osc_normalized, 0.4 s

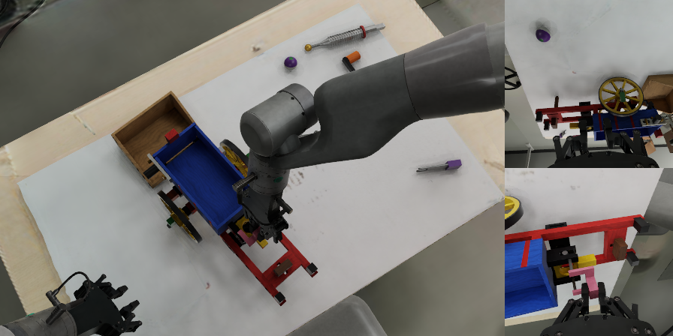R 342 -41 163, -24 23 -94, -96 -18 20, 12. L 349 187 194, 8 -50 -86, 99 17 0, 21. Camera 189 64 1038, 27 -16 -95, -51 -86 0

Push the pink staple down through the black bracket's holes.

[0.000, -0.001, -0.047, 0.000, -0.002, 0.001, 1.00, 0.000, 0.000, 0.000, 0.000, 0.000, 0.000, 0.43]
